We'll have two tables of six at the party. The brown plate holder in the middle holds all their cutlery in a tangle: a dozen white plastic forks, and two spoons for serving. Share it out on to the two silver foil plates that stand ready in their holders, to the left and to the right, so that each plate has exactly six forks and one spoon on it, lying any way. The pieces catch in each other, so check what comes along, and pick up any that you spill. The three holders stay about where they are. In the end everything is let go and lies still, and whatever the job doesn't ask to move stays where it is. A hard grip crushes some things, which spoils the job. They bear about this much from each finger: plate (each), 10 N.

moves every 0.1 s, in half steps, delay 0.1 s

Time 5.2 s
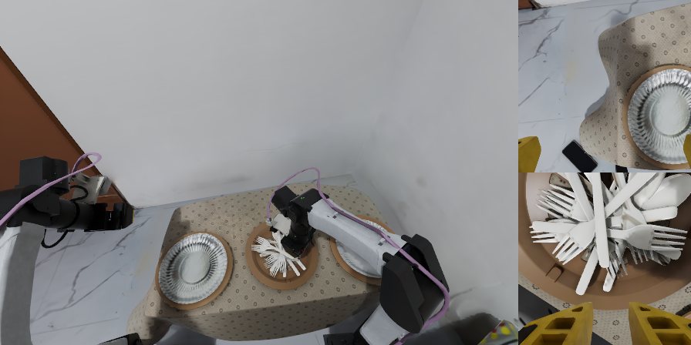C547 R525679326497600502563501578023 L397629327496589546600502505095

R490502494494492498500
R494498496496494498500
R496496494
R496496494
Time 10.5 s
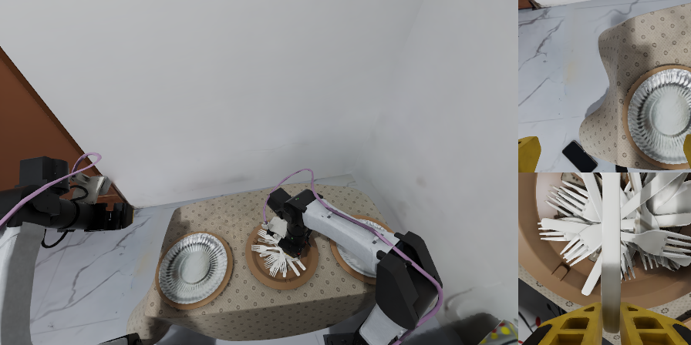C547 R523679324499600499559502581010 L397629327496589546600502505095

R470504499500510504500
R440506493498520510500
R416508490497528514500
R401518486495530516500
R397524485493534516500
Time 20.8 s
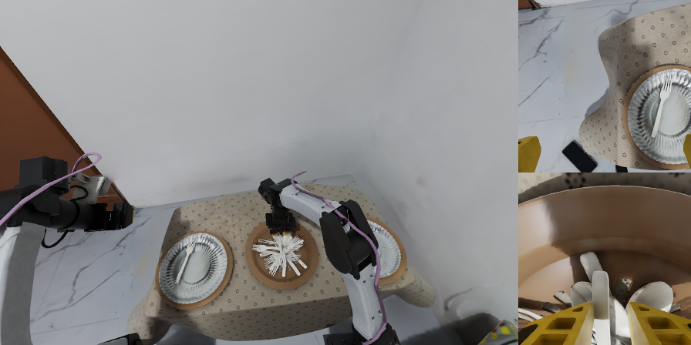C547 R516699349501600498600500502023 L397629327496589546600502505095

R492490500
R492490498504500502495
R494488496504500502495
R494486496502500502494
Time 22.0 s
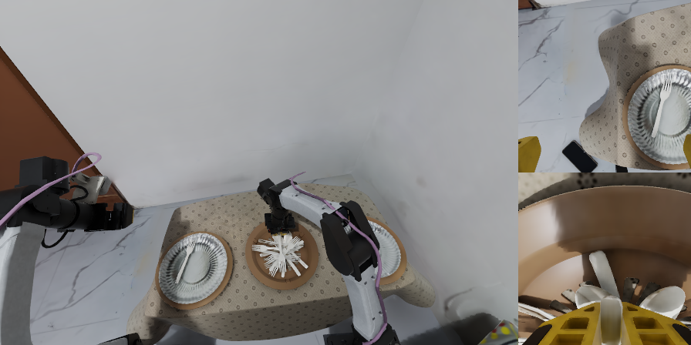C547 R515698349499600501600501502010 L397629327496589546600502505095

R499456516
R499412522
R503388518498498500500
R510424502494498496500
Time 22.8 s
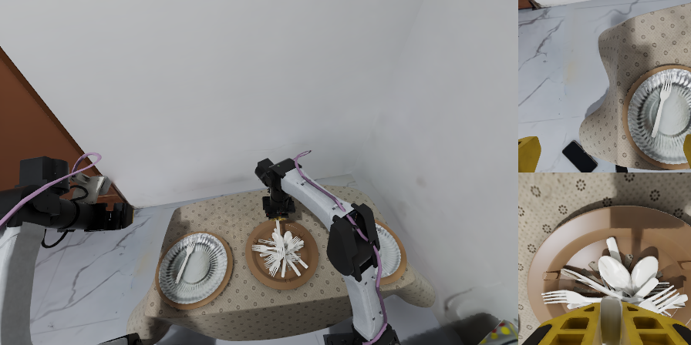C547 R513677352497600503600503502010 L397629327496589546600502505095

R508524502494498496500
R508522502494498496500
R506522502494500498500
R504516502
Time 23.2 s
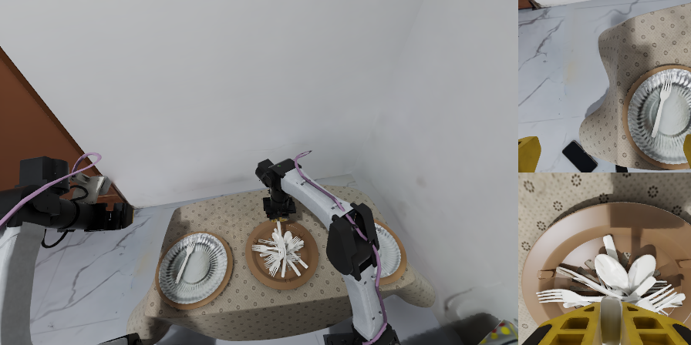C547 R514679352499600501600501503010 L397629327496589546600502505095

R502506502
hold
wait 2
R528502499
R558504501500504500500
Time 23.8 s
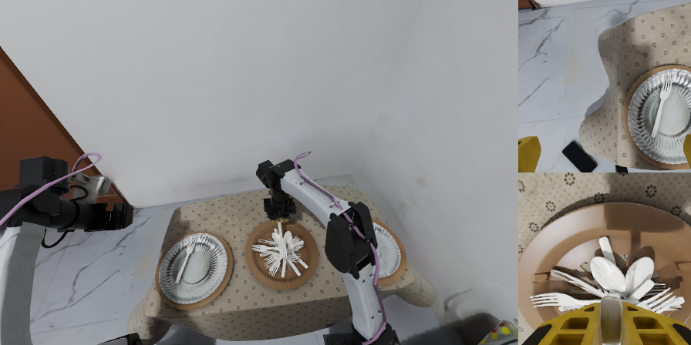C547 R514680352499600500600501503010 L397629327496589546600502505095

R584502500
R566482505508504502500
R560468509514502507500
R562470509514500507500
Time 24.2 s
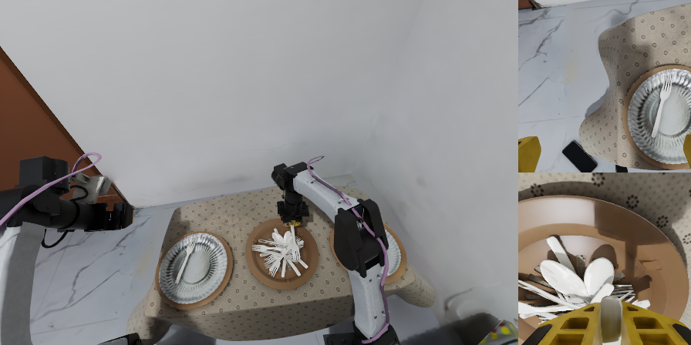C547 R527685351501600494600499498010 L397629327496589546600502505095

R576480505510500504500
R562482509510502502500
R564484509510502502500
R566484505510500502500
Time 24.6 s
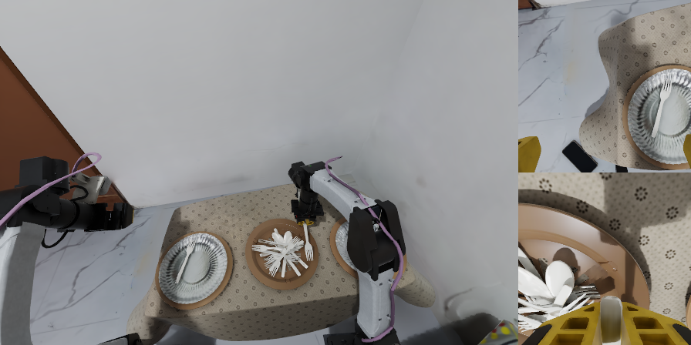C547 R538685352500600495600500495010 L397629327496589546600502505095

R578484501510500502500
R564480505510500502500
R564480507512500503500
R566482507510500502500
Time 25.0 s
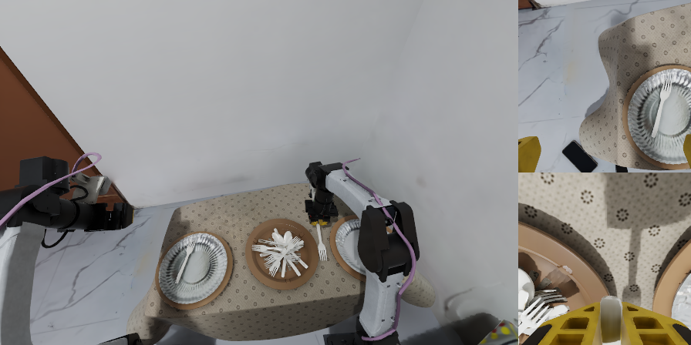C547 R551685352499600495600501492010 L397629327496589546600502505095

R578486501508500500500
R564484505510500500500
R564484503510500500500
R566484503510498500500
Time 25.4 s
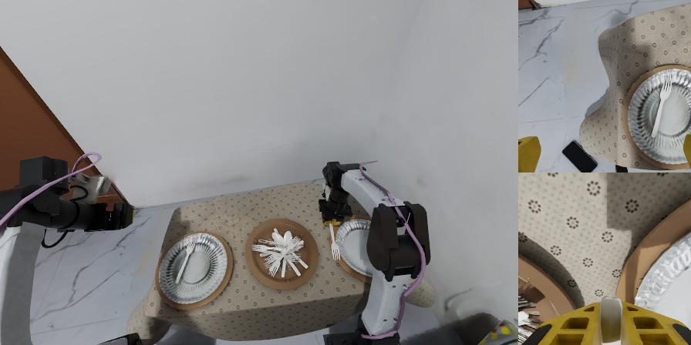C547 R562686351498600495599501489010 L397629327496589546600502505095

R578484503508500500500
R566484503508500500500
R564486503508500498500
R568488503508498498500
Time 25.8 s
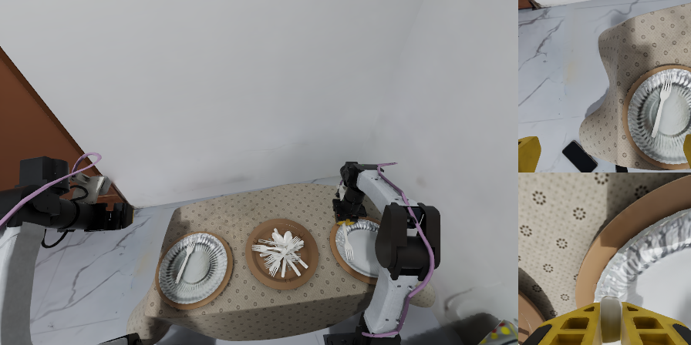C547 R575686351497600495599502486010 L397629327496589546600502505095

R578490503508498498500
R566490503506500498500
R568492507506500498500
R570496509
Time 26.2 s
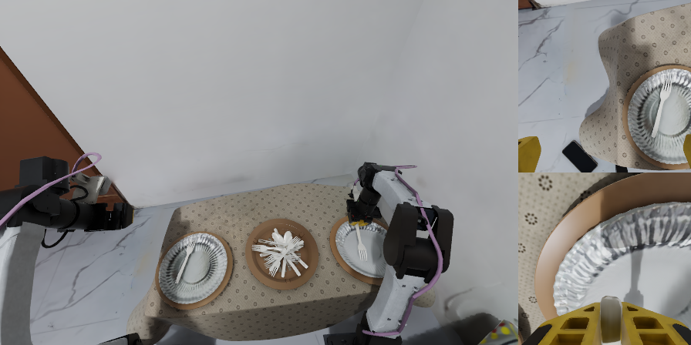C547 R586686350497600496599503484010 L397629327496589546600502505095

R582500512504500498500
R568504507
R560520507
R554536506502498498500
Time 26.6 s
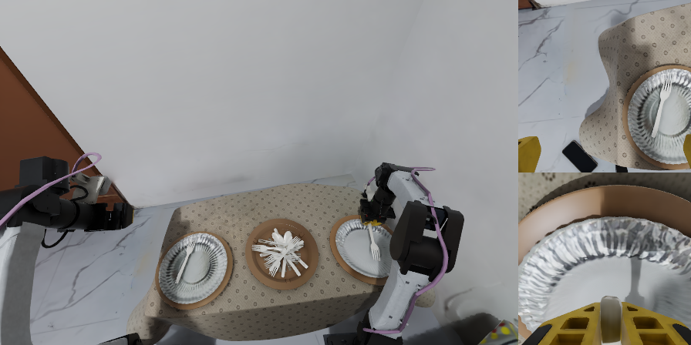C547 R597687350496600497598503482010 L397629327496589546600502505095

R562550511502500496500
R548540510
R532536507
R514532509504498496500
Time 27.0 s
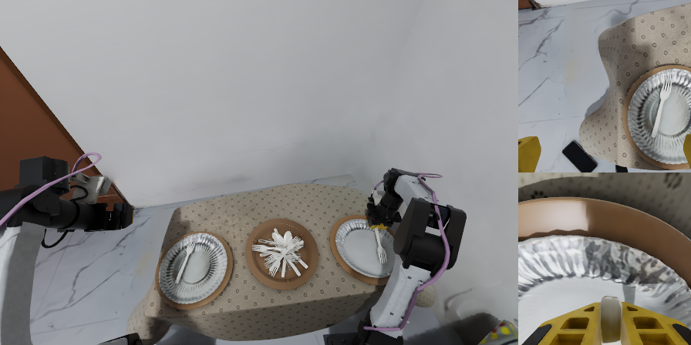C547 R606694350496600496598503480010 L397629327496589546600502505095

R504530508
R502526504
R500520504502498498514
R500514504502498498513
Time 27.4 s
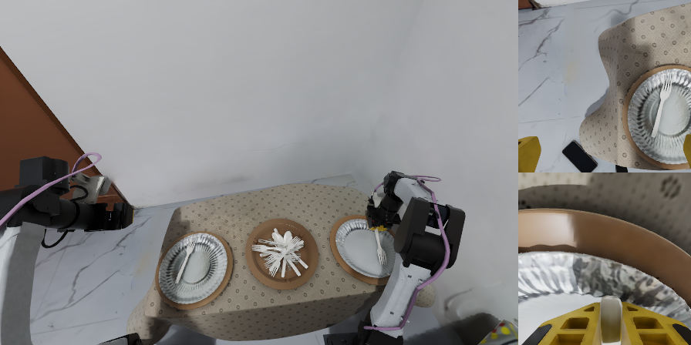C547 R606698351497600497598503481014 L397629327496589546600502505095

R500464504502498498508
R500416504
R500418504
R498440500
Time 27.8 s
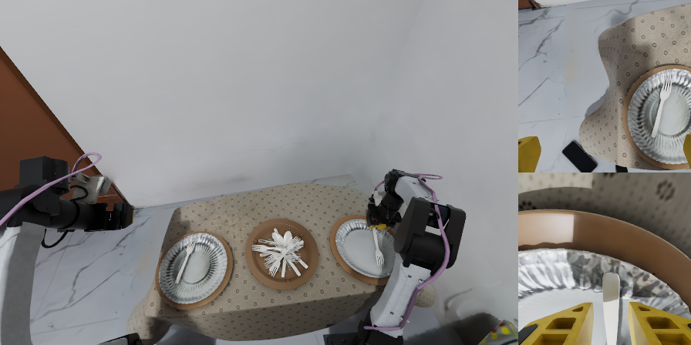C547 R607692353497600499598502481022 L397629327496589546600502505095

R493470488
R493476488
R494476494
R496476498
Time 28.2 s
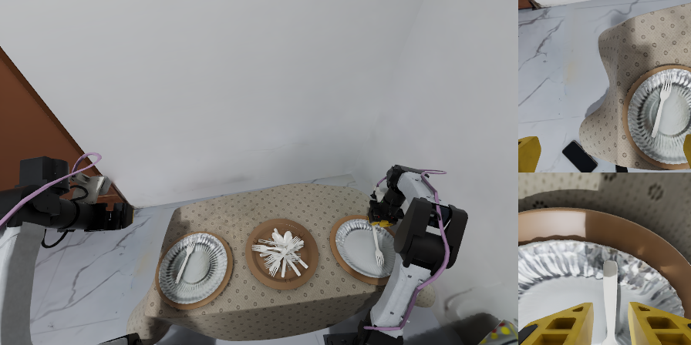C547 R606691352496600496598503481022 L397629327496589546600502505095

R498478500
R500482500
R500490500
hold
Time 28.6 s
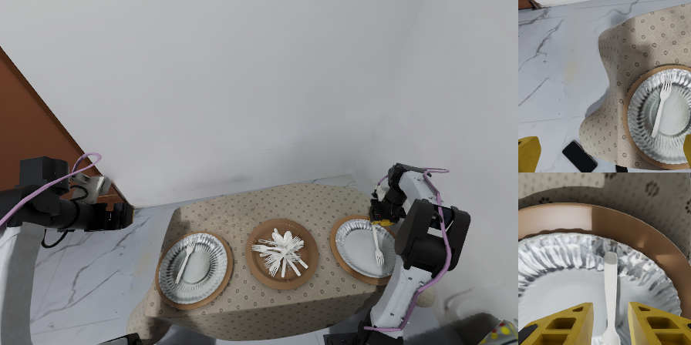C547 R606687351497600498598502481022 L397629327496589546600502505095

hold
R500504500
hold
hold
hold
hold
R500504500
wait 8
R496502502
R484500505500504500500
R468498511500508500500
R445496516500512498500
R427492519500518498500
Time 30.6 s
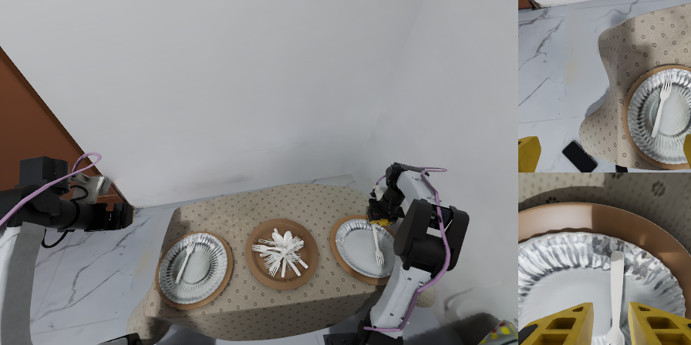C547 R602688352498600498598502481022 L397629327496589546600502505095

R411486518502524498500
R401480516504530498500
R391474511504536496500
R384468507506540496500
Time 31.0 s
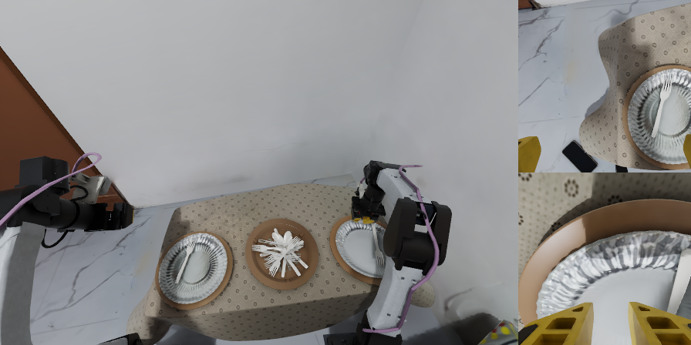C547 R589688355498600496597501475022 L397629327496589546600502505095

R376466501506544498500
R374470488506546498500
R375470480506548498500
R375472472504550500500
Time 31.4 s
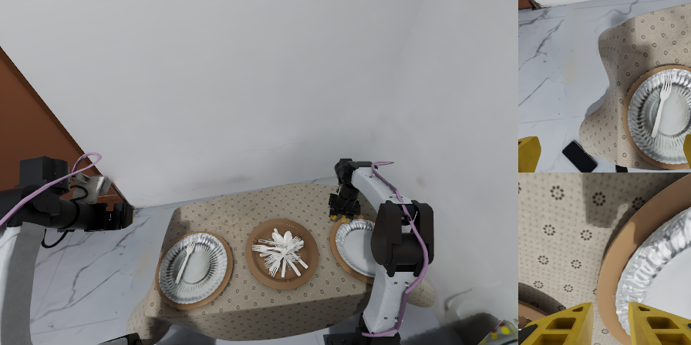C547 R565685354500600498592499461022 L397629327496589546600502505095

R381472469506550500500
R390472463504548500500
R398474457504548502500
R406474458504544502500
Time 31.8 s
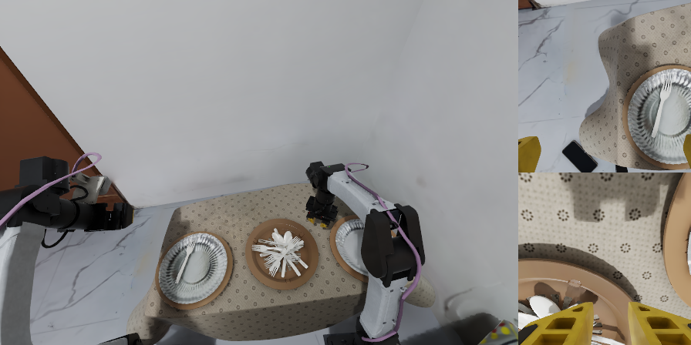C547 R547683350501600499585499448022 L397629327496589546600502505095

R418478454504542502500
R430478457504538502500
R446480462502534502500
R459480472502530502500
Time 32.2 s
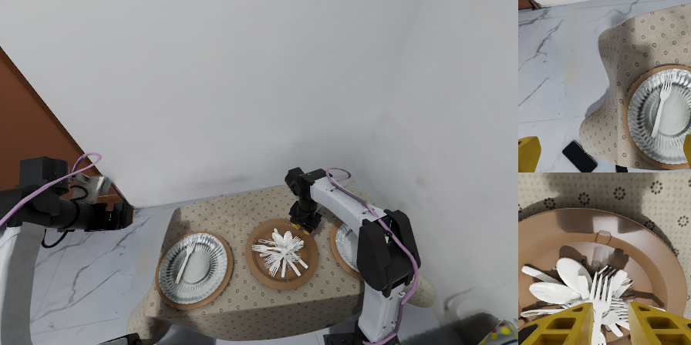C547 R533682343502600500577499437022 L397629327496589546600502505095

R477484481502524502500
R491486488502518502500
R498486492502512502500
R498486494502508502500
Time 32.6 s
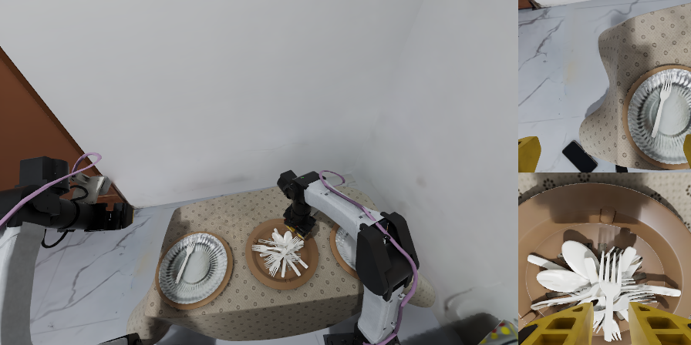C547 R529681341502600500572499430022 L397629327496589546600502505095

R498486494502506502500
R498486496
R498488496
R498492496
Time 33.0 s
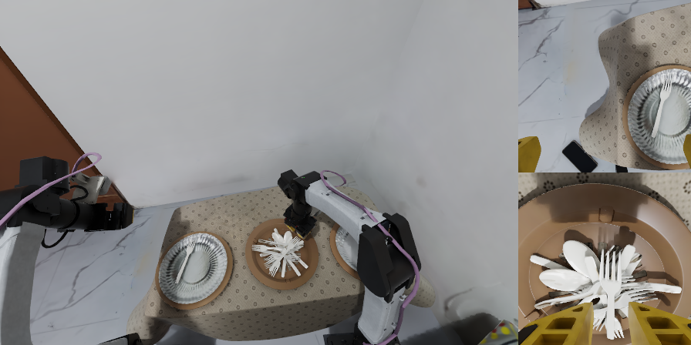C547 R529680341501600502570500428022 L397629327496589546600502505095

R498498496
hold
hold
hold
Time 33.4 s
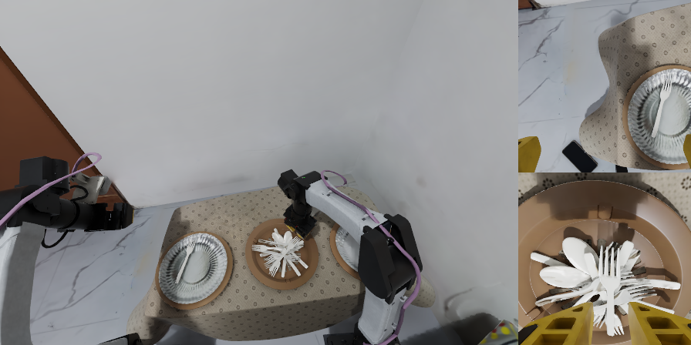C547 R529679340501600501569500428022 L397629327496589546600502505095

hold
R494528496500500500516
R486556489500500500516
R483572487500500500509
R482566499
